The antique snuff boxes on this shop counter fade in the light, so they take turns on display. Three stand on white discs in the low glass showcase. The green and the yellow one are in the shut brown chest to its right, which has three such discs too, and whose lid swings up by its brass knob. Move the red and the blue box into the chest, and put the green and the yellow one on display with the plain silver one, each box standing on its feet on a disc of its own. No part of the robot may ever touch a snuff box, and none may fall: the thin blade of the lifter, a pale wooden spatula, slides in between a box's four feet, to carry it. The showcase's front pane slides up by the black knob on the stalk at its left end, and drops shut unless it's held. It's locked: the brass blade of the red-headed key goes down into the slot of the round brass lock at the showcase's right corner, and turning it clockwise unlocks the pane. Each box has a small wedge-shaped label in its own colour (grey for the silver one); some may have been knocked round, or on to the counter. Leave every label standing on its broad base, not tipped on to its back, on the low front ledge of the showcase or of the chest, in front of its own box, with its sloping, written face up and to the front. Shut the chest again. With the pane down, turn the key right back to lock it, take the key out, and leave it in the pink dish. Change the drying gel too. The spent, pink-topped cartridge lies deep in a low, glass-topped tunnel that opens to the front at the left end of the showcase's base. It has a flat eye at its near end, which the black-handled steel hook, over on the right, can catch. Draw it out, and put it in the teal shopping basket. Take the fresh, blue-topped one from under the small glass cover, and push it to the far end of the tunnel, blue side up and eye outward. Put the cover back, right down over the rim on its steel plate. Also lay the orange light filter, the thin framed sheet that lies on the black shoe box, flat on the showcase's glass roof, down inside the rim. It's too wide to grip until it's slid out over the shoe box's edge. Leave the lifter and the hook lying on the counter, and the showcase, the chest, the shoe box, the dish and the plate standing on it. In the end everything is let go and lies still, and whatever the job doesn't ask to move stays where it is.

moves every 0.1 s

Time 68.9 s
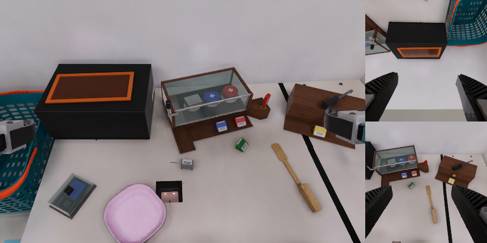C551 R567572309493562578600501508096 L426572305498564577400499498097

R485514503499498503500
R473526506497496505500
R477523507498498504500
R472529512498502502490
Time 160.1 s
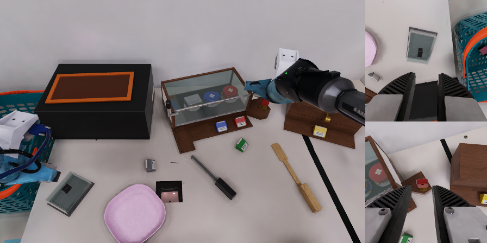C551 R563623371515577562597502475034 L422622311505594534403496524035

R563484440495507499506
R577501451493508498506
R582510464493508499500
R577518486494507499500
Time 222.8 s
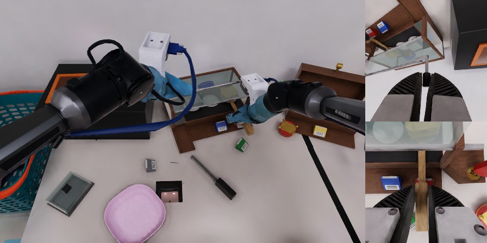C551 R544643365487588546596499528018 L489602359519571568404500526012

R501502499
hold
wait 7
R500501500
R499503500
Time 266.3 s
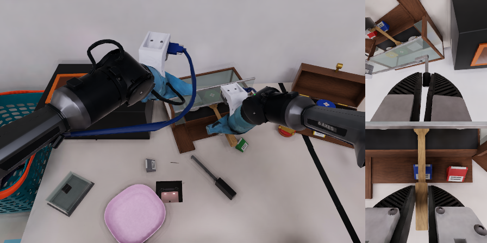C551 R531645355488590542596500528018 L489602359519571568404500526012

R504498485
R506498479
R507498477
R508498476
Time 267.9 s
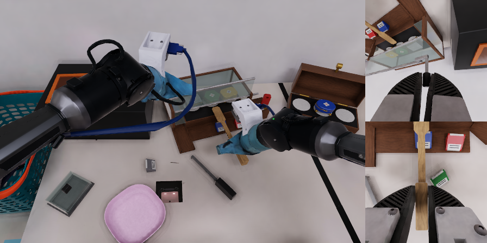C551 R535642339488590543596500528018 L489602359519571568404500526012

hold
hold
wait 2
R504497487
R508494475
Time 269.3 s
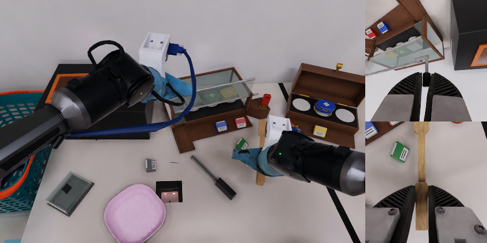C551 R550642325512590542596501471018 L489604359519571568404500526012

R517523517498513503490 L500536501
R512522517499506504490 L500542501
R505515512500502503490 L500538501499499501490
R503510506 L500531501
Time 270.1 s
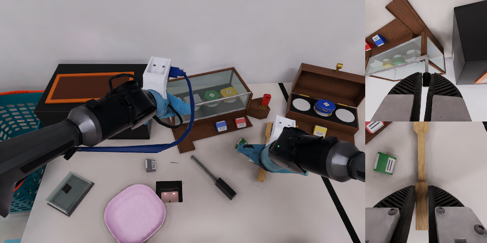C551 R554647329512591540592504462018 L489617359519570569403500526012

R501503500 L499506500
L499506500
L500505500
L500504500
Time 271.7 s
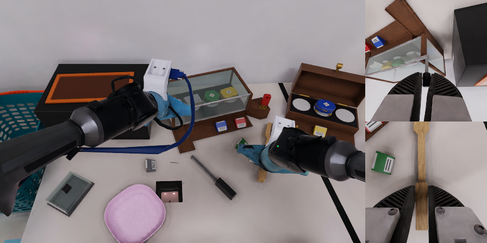C551 R554648329513591539593503462018 L489618359518571568403500526014

L500499500500500500525
L500500500500500500520
hold
hold
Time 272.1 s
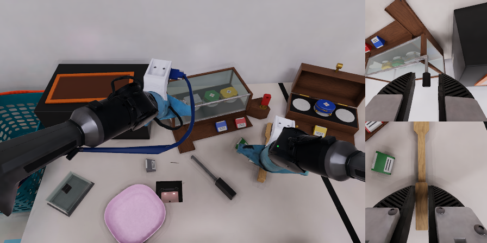C551 R554648329513591539593503462018 L489618359518571568403500526036

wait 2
R503502505 L498488491
R505504510501500499490 L497476482
R506505514 L487469463499500500500
R505504517 L483466447
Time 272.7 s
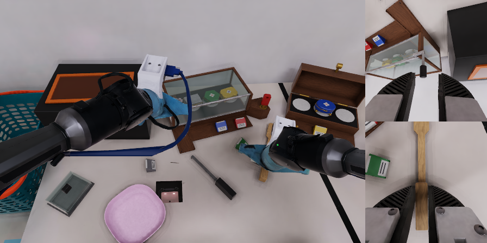C551 R556650331514591538593502462018 L486611353517571569403499525036

R504503517 L475475434497500499506
R503502517503499501490 L469485428495499500506
R501501514503499501490 L466492426494498500507
R500501511 L465493425494498500505
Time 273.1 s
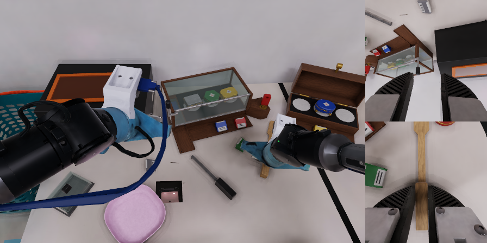C551 R558652334514591540593502463018 L475604332516573567403498525043

R499501507 L466493427494498499506
R499501505 L467493429494497499500
R499501504 L472496440495498499500
R499501504 L476499451495498500500
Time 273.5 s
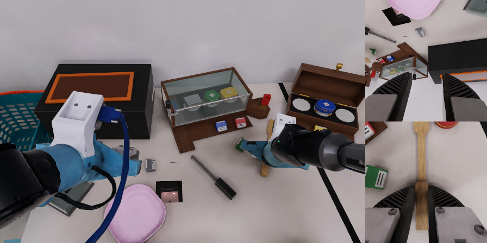C551 R558652335513590541593503463018 L464600311515576563403500523048

R499501504 L484501471497498500500
R499501503 L491502486
R499501503 L496503495
R498501503 L499503497
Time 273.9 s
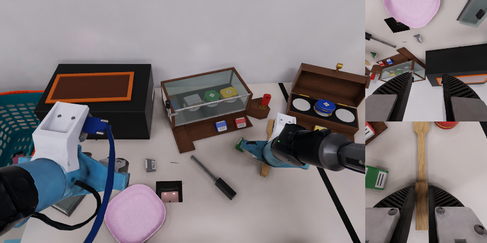C551 R558652335513590541593503463018 L461600306514577562402500522048

R498501503 L499502498
R499501503 L499502498
R499501503 L499502498
R499501503 L499502499
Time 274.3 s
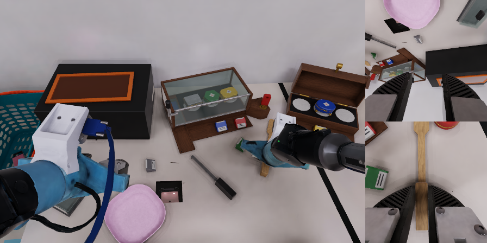C551 R558652335513590541593503463018 L461600306514577562402500522048

R499501503
R499501502
R498501502
R498501502
R499501502
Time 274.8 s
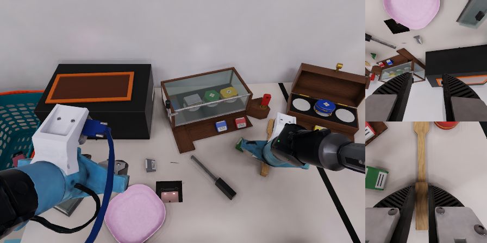C551 R558651336513590541593503463018 L461600305514577562402500522048

R499501502
R498501502
R498501502
R499499502
R499497503499500501490
R499495503498500501490
R499494502497500501490
R499494500
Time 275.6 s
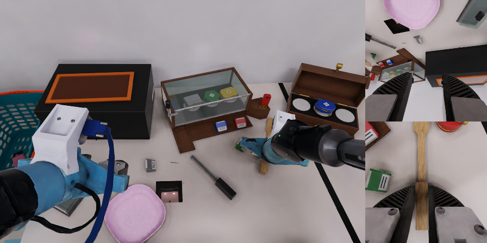C551 R557651337512591540593504464018 L461600305514577562402500522048

R500495499
R501497498
R501497499
R500497499
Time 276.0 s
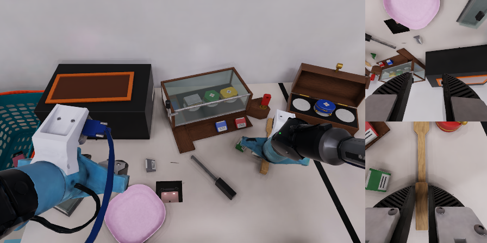C551 R558651337512591539593503464018 L461600305514577562402500522048

R500497499
R500497499
R500498499
R499498500
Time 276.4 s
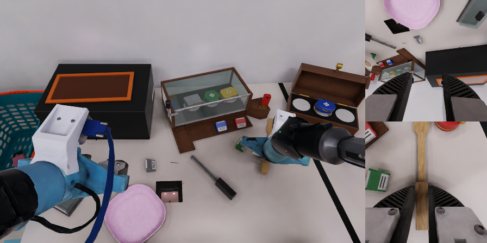C551 R558651336512592538593503463018 L461600305514577562402500522048

R499498500
R499498501
R499498501
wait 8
R499501500
R499502500
R499502500
R500502500
R501502499
R501502499
R501502499
R501502499
R501502499
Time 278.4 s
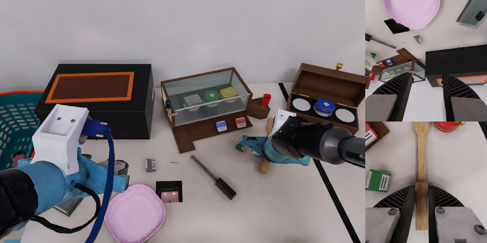C551 R558650337512592538593503462018 L461600305514577562402500522048

hold
hold
hold
R500502499
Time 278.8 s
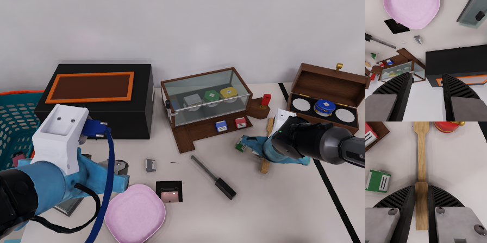C551 R558650337513592538593503462018 L461600305514577562402500522048

R500502499
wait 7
R500501500501499500490
R500502500
hold
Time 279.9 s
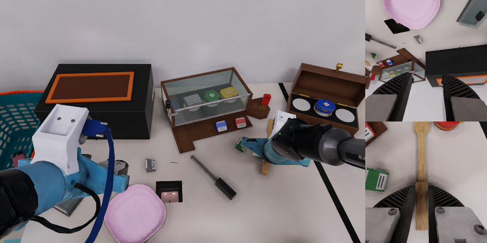C551 R558651336513591538593502463018 L461600305514577562402500522048

hold
hold
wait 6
R500501500
R499502501
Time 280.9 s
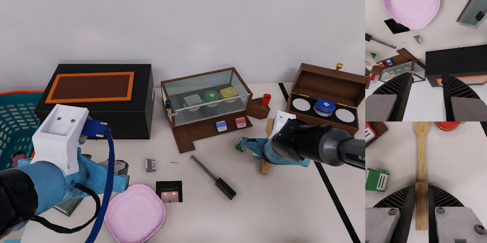C551 R558651336512591539593503463018 L461600305514577562402500522048

R499502500
hold
hold
hold
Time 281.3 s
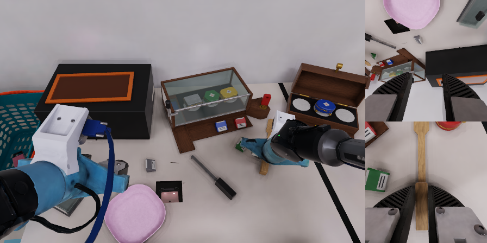C551 R558652336512591539593503463018 L461600305514577562402500522048

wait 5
R501501501
R501502501
R501502501
R501502500
R501502500
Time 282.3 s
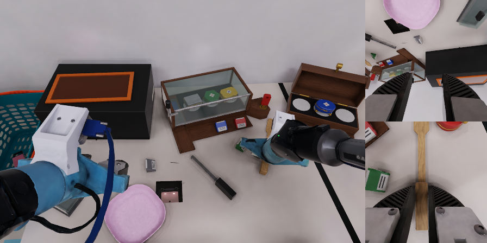C551 R558652337512591539593503464018 L461600305514577562402500522048

R501502499
R501502499
R500502499
R500502499
hold
hold
R500502499
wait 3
R502500499498501501490
R503498500497501502490
R505498499497501501490
R507498498
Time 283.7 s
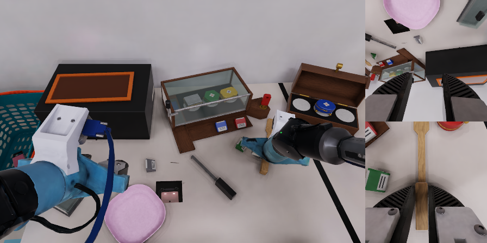C551 R558652337511592538594504465018 L461600305514577562402500522048

R509498497
R511498496
R511499495
R511499494
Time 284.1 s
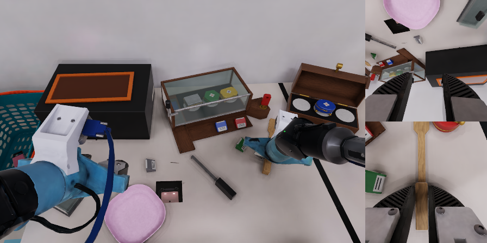C551 R560652337511592538593504465018 L461600305514577562402500522048

R511499493
R512499493
R510499494
R508499494
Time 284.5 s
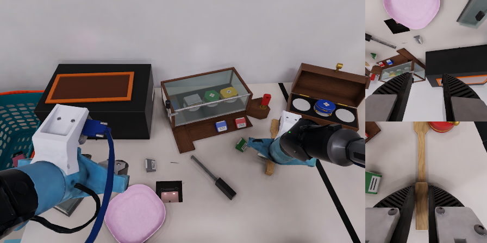C551 R561652336511592538593504465018 L461600305514577562402500522048

R506499495
R505499495
R505499495
R505499495
R505499496
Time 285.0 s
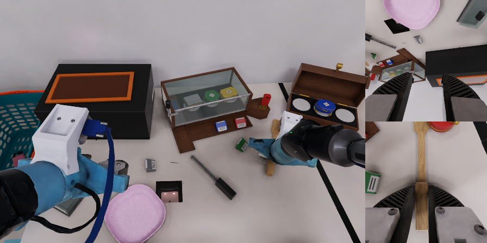C551 R562652336510592538593504464018 L461600305514577562402500522048

R503499497
R502499498
R501499499
hold
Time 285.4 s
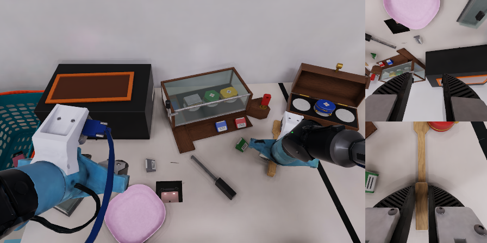C551 R562651335511592537593503464018 L461600305514577562402500522048

hold
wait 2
R500497500
R500495499502500500490
R499493500502501500490
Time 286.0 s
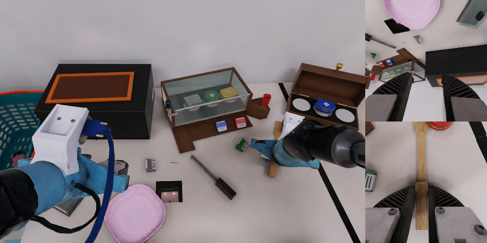C551 R563651334512592536593503463018 L461600305514577562402500522048

R497492503503502500490
R495491506503503500490
R495490508503504500490
R495489510503506500490
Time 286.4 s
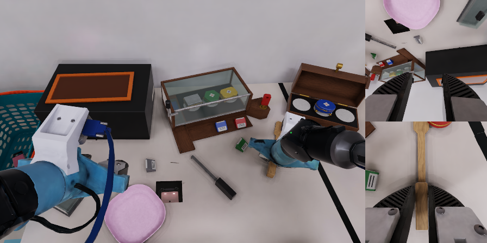C551 R562650334513592536591503458018 L461600305514577562402500522048

R495489511503506500490
R493490512503505499490
R491491513503504499490
R490492514503504500490
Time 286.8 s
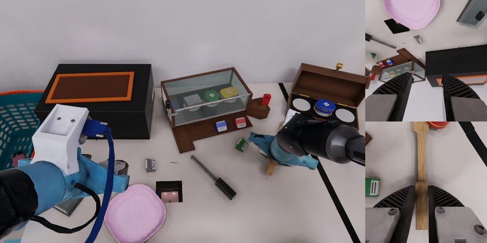C551 R562648334517592534586503449018 L461600305514577562402500522048

R491492514503503500490
R492493513
R493494511
R494495510503498499490
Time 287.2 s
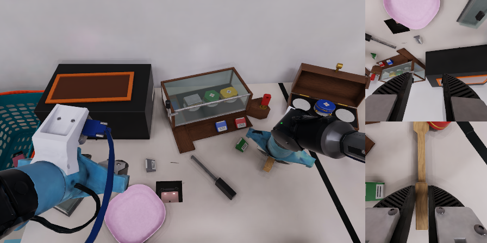C551 R561647336519592534584503446018 L461600305514577562402500522048

R494496509503497500490
R495496509503497500490
R495496509503497500490
R495497508502497500490
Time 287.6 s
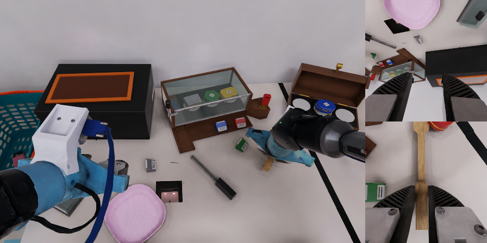C551 R561647337519592534584503446018 L461600305514577562402500522048

R496498506
R497499504
R498499502
hold
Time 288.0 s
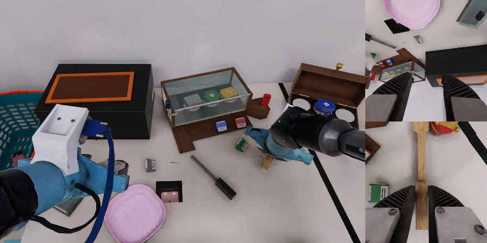C551 R560646338519592535585503447018 L461600305514577562402500522048

hold
hold
hold
hold
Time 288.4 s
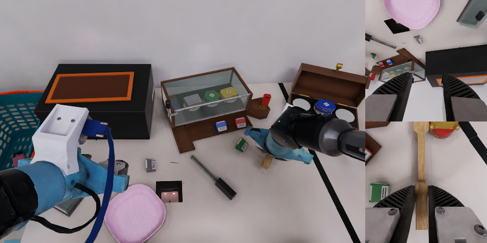C551 R560646338518592536585503447018 L461600305514577562402500522048

hold
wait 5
R501494495500496498490
R503487489499491496490
R513484481499485496490
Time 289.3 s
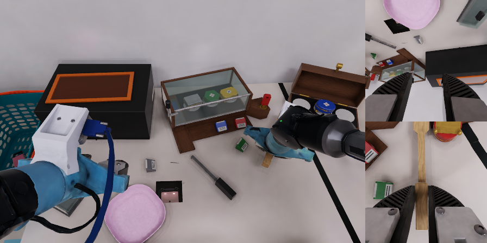C551 R560643338517591539589503454018 L461600305514577562402500522048

R525486473498482497490
R534491467497481497490
R537493468497480498490
R538496473498478499490
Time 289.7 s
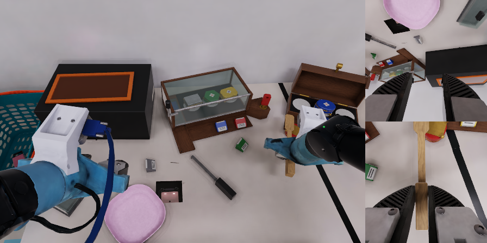C551 R570639328511591539597499474018 L461600305514577562402500522048

R540499478498475500490
R542502482499474500490
R543503484499473500490
R543503485500472501490
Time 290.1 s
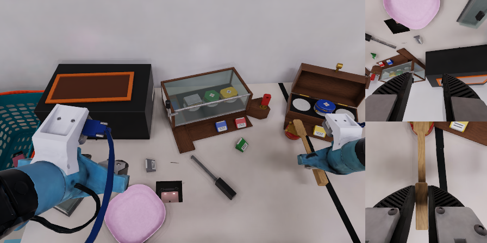C551 R585639322501592539600498500018 L461600305514577562402500522048

R542503483499471501490
R540504483499471502490
R539502485499471502490
R536505488500474502490
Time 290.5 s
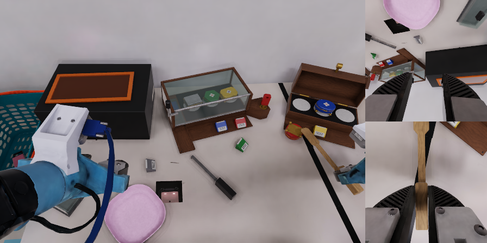C551 R601640317490593536595498531018 L461600305514577562402500522048

R532508489500476502490
R518516494500484502490
R505521498500491503490
R495521502500497504490
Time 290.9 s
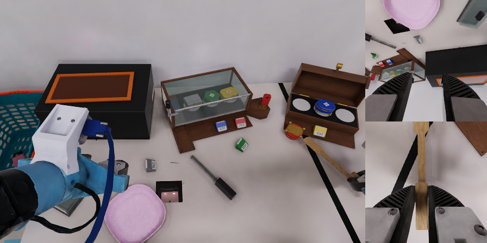C551 R608645315483593533588499548018 L461600305514577562402500522048

R493520504500500503490
R492514505500502503490
R491508506500502503490
R490504506500501503490
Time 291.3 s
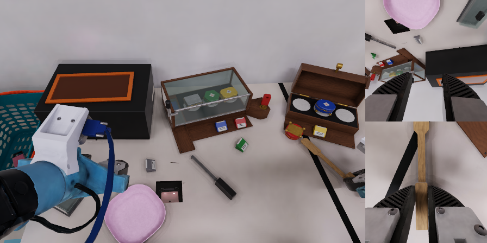C551 R608648317484593534587498549018 L461600305514577562402500522048

R489503506499502503490
R490503506499502503490
R491502507500502503490
R494502504500502502490
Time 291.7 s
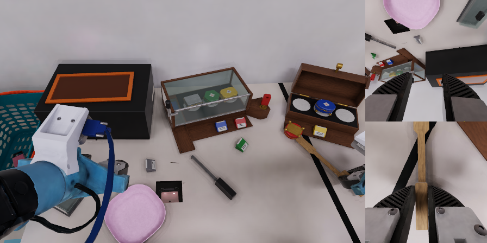C551 R606648318483593533587499549018 L461600305514577562402500522048

R495501503500502502490
R496501502500503503490
R496501501500503503490
R497501501500503502490
